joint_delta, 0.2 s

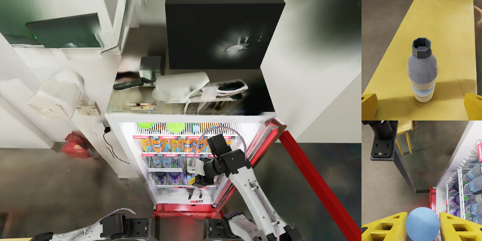R joints 21 65 66 -74 -39 -64, 158 -54 688, -3 67 -74, 100 4 -1, 29. L joints 106 179 71 79 -1 -1, -137 681 212, -26 83 -50, 95 30 -1, 81. Camera -99 -22 1448, 57 1 -82, 1 -100 -1

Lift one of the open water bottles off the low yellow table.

R500500500500500500471 L510534518516510505501
